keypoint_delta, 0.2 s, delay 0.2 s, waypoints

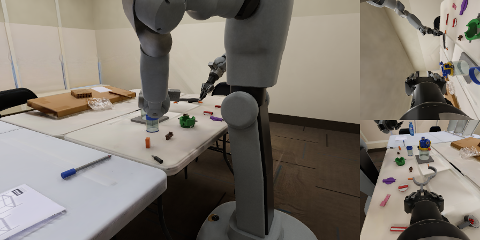R 132 302 1459, -50 71 -50, -70 1 71, 12. L -103 108 1052, -7 -20 98, -14 97 19, 33. Camera 371, 0 29 96, 100 0 0

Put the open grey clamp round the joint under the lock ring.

R496495484487500510504500494 L501502496495509501492499501
